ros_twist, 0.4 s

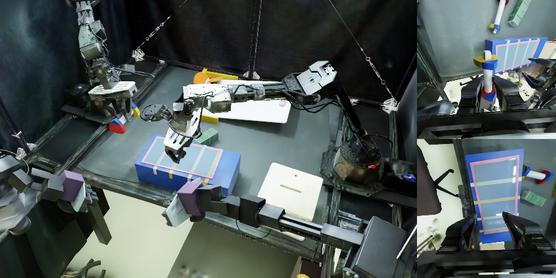R -229 33 141, 4 19 -98, 100 -3 3, 62. L -202 236 186, -2 -31 -95, 6 -95 31, 16. Camera -799 -279 800, 68 27 -68, 37 -93 0

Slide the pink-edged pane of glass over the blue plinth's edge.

right_twist: {linear: {x: -0.014, y: 0.010, z: -0.010}, angular: {x: 0.05, y: -0.14, z: 0.19}}
right_gripper: {position: 0.062}
left_twist: {linear: {x: 0.000, y: 0.001, z: -0.001}, angular: {x: 0.00, y: 0.00, z: 0.00}}
left_gripper: {position: 0.000}
